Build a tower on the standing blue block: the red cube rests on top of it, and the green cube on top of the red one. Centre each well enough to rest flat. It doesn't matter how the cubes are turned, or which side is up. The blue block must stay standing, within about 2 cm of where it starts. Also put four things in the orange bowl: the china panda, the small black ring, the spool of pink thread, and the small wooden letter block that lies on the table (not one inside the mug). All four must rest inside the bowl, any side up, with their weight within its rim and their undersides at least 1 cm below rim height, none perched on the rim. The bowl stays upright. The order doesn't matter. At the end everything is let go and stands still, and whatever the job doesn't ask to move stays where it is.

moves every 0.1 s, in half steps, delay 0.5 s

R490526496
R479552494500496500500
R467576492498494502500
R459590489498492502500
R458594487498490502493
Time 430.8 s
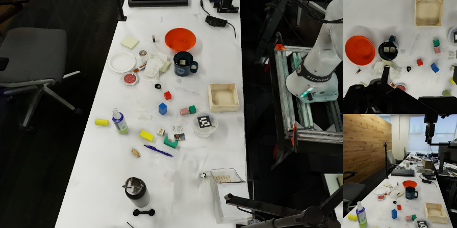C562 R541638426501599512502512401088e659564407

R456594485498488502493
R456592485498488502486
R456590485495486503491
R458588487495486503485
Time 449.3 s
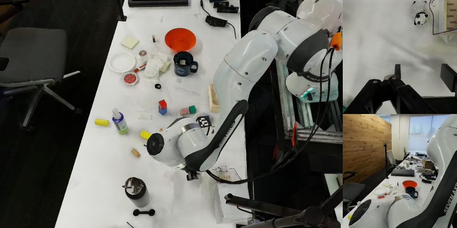C562 R529754319546589506515499401060e578623372

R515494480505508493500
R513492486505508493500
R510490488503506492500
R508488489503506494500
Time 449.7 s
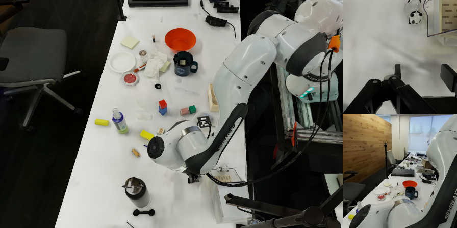C562 R530755317547588505513499401060e578625371

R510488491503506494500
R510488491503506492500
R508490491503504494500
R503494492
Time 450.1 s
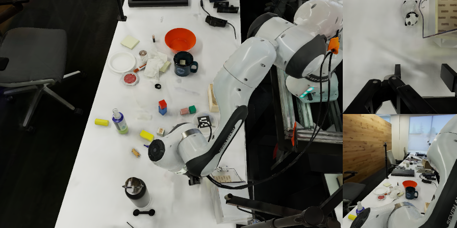C562 R531756316547588506513499401060e578626371

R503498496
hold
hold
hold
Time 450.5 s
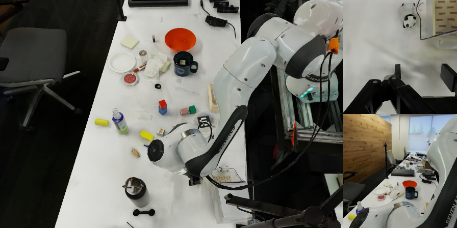C562 R532755316549587505511500401060e578626370

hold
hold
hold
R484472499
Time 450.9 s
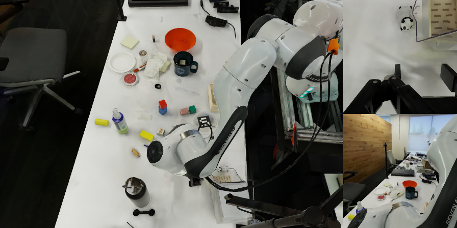C562 R532755315550587506510500401060e578627370

R470444499
R475436504500516502500
R488436510502530502500
R507450519502542502500
R520464526502548502500
R528478529501552506500
R532484530501552506500
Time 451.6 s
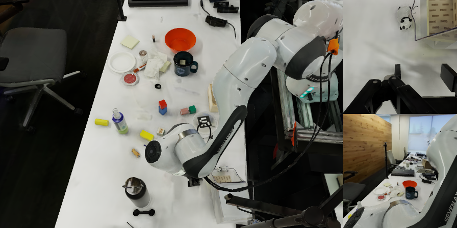C562 R530752314550587505510500400060e578626370

R535486530503552507500
R535484530505552507500
R536484528505552509500
R536484528505554509500
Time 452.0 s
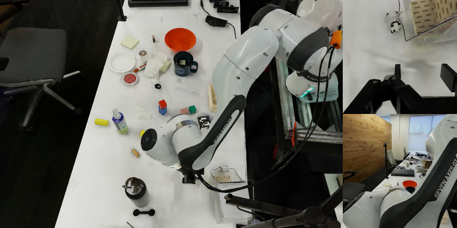C562 R529745314550586493486500401060e578619374

R535484530505554509500
R535484532505554509500
R533484532505552507500
R533484532505552507500
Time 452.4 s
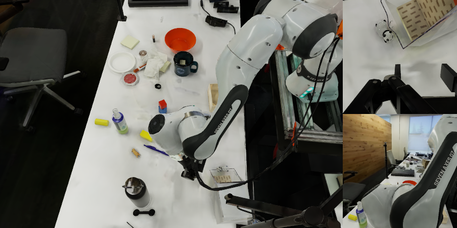C562 R532745315546587481460501408060e580611377

R534484530507552507500
R534486530507554507500
R536486528507554507500
R535486530507552507500
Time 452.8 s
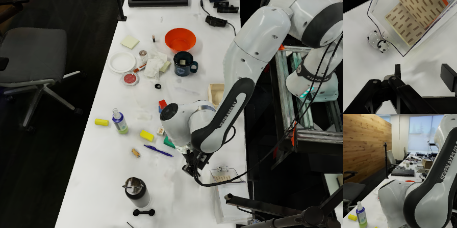C562 R534746316538588471437501423060e583604379

R535486532507552507500
R535484534507552507500
R536486537507552505500
R536486537509552506500
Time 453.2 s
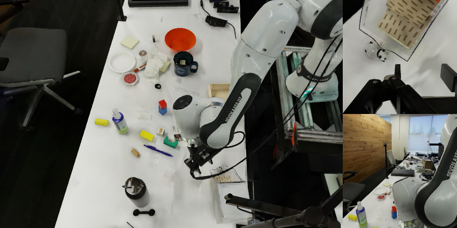C562 R537746317528589463418502443060e586599381

R546490542509544506506
R555494546509536506506
R565502547507522505510
R565508547507510505505
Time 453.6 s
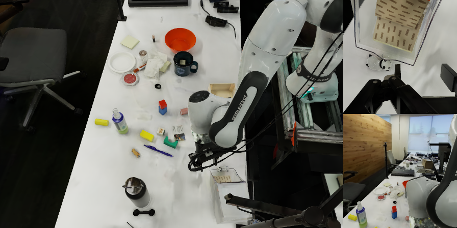C562 R540746318518589459407502464060e588596381

R557510546505502507500
R540506539505498507500
R527514531505496507505
R518520523505494507505
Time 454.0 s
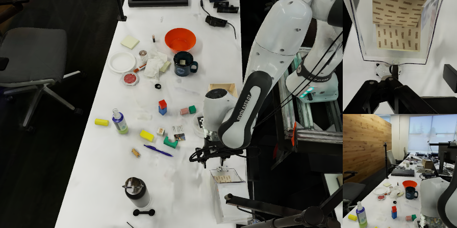C562 R547748320507590457401503489068e589594383

R517524519507494507500
R515524517507494507500
R512522514505496507500
R508520512505496507500
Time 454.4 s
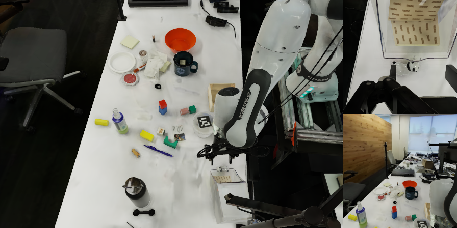C562 R553749322506590457400503492072e588594385

R504520513503496507500
R502520512505496507500
R500514514505496507500
R498510514505496507500
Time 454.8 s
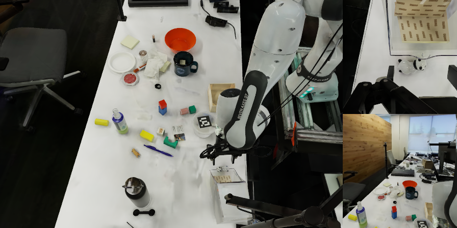C562 R556752323506590458400503492076e586596386

R498504514505496507500
R495502515505496507500
R497500516505494507500
R497500516505494507500
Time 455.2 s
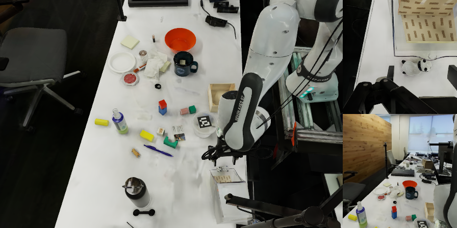C562 R557754322506590458400503492076e583599387

R500500514503496505500
R502500511
R505500509
R505500507
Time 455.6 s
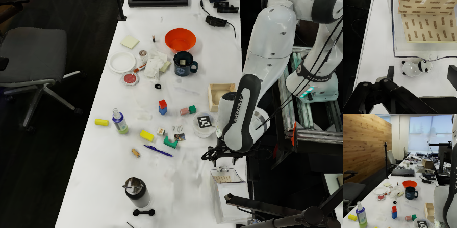C562 R557755322506591458400503492076e583600387

R505498505
R504498501
hold
hold
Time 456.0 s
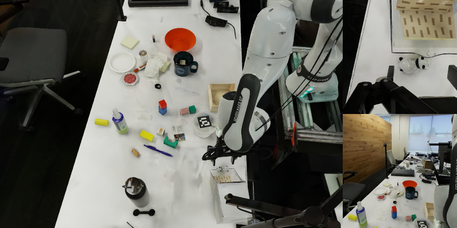C562 R556755324505591459400501490076e582600388

hold
hold
R499514494500498500500
R500526488500496500500
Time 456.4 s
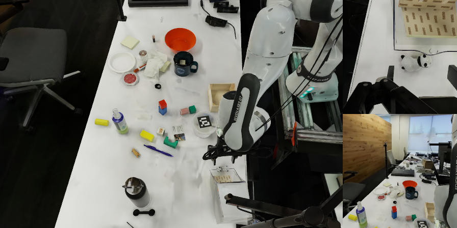C562 R557755324505591459401501490076e582600388

R501536484
R499536484
R495538481
R493534481
R491532480
R491532480
R491530482
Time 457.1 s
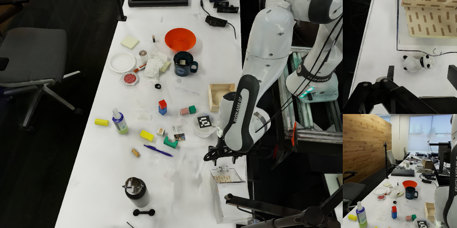C562 R558757324506591460401501488076e581602388

R491530482
R490526484
R490520486
R490516488
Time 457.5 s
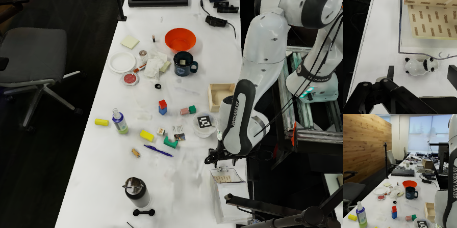C562 R558761322506591460401501488076e579606387

R489512490
R489510492500500502460
R491510492500500502460
R493510493500500502460
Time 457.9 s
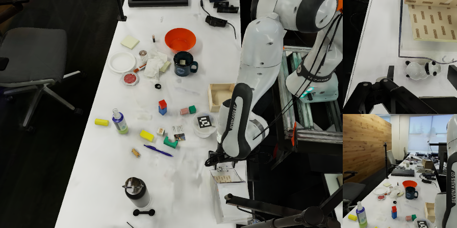C562 R559763321506591460401501488076e578608387

R497508495500500500460
R498506498500500500460
R500506500500500500460
R500506500500498500460
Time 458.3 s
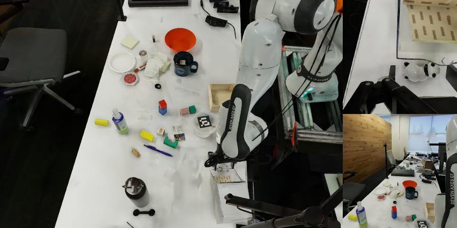C562 R558764321506591460401501488068e577609387

R502506502500498500460
R502506502
R502506502
R502506502
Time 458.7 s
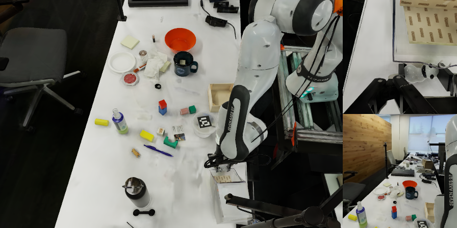C562 R557764320505591460401500488051e577610387

R502506502
R502506502
R502506502
R502506502
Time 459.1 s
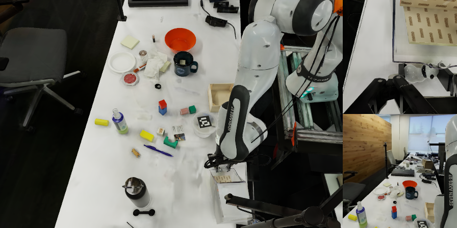C562 R557764320505591460401500487051e578609387

R502506502
R502506502
R502506502
R502506502
R502506502
R502506502
R502506502
R502506502
R502506502
R502506502
R499476516
R497446530
R493408556502498498490
R493370578
R497352593504496499490
R510374573505498497490
R520382576507498495490
R525398583507496495490
R520404597509496495490
R517410602507498495490
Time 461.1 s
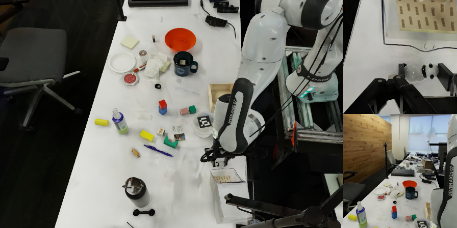C562 R553758326504591460401499486051e581603387

R515414602507498493490
R522430577505500493490
R522436575505500493490
R521440579505498493490
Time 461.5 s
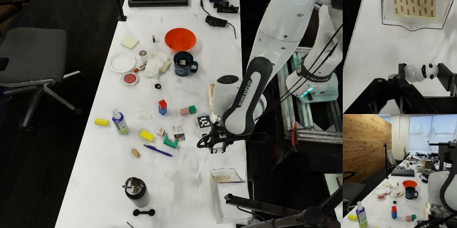C562 R549744338504593463401497484051e593587390

R524450563505500493490
R520450572505500493490
R517450578505500495490
R522456562503500494490
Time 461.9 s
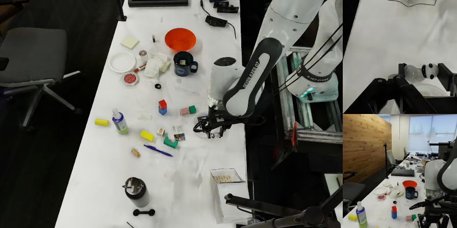C562 R546736351504594465402497482051e600580394

R519456570503500494490
R518456576503498492490
R513456589505496493490
R512454597505498495490
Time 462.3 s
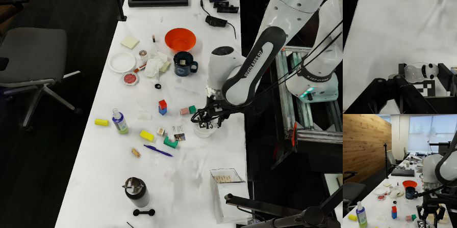C562 R544733360504595468402498480051e604577397

R512456599505498495490
R512460595505498495490
R513462593505496495490
R511466591505494495490
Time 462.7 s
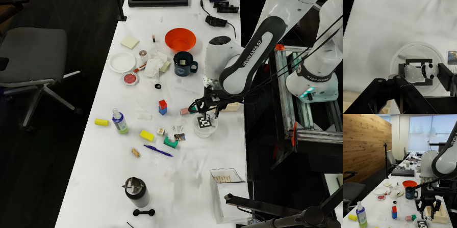C562 R542730371504595471402498479051e606575400

R509468591505494495490
R505468590505494497490
R503470590505494497490
R502472587505494497490
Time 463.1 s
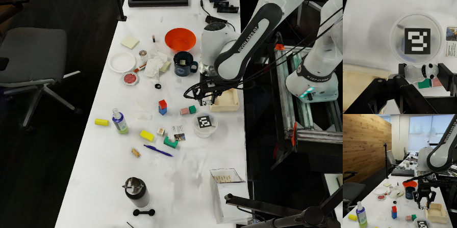C562 R538727386504597474402498478051e608574404

R502476587503494494490
R500478587503494494490
R499484589505494495490
R497488591505494495490
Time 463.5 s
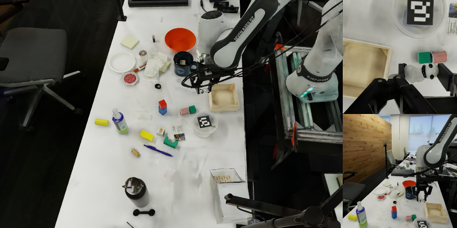C562 R536726401503598478403498476051e608573407

R497494589505494495490
R495496588505494495490
R495498588505496495490
R495500588503496492490
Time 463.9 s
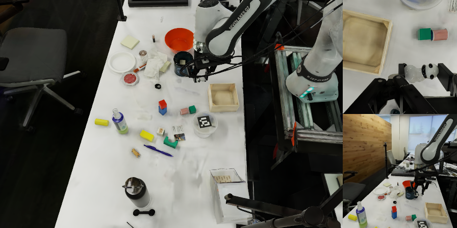C562 R532724415503598481404497473051e608574411

R495500590503496492490
R493500590503494492490
R493502590505494495490
R493504590505494495490
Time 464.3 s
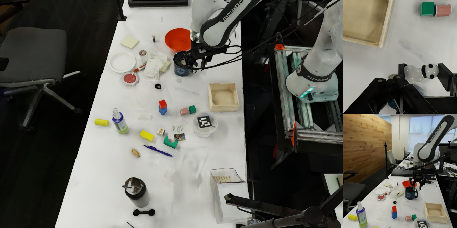C562 R529724429502599485404497471051e605575414

R493506588505496495490
R491508588503496494490
R491510588503496494490
R491512590503496494490
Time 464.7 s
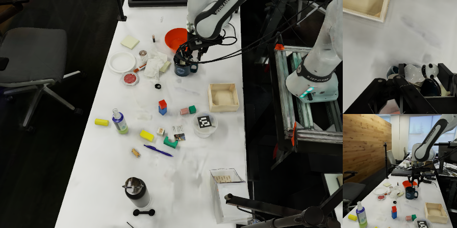C562 R526725441501599488405498469051e602577417

R491514590503496494490
R491516588503496494490
R492520586503496494490
R490524585503496494490
